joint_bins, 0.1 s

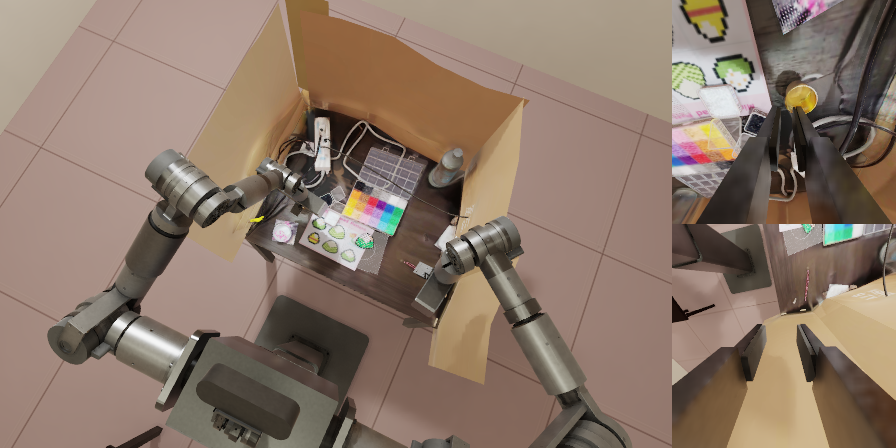R joints 52 82 -33 -77 142 92 -29, 375 -238 431, -3 -10 -99, 98 -18 -1, 25. L joints -40 107 87 -93 -12 -28 3, 517 174 76, 15 1 -99, 15 99 3, 9. Camera 192 -77 1407, 22 10 -97, 42 -91 0

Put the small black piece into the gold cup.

128 128 128 128 128 128 128 84 135 132 130 147 132 123 113 28
